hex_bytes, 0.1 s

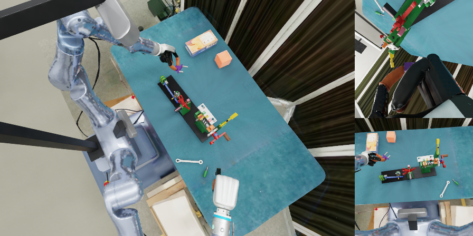R 157 749 -66, -42 82 39, 21 -33 92, 15, tips -34 96 110, -57 110 137, -43 77 79, -57 76 66, -73 78 56. L -5 805 458, 68 46 -57, 31 52 79, 31, tips 14 93 121, 35 125 142, 30 83 80, 44 81 69, 59 84 56. Camera 1051, 0 97 24, 100 0 0

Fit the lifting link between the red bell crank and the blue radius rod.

800800800800800800CD88008008008008008008008008008008008008008008007C86E985A8567A8736FFF800800800800800800800800800800800800800800800
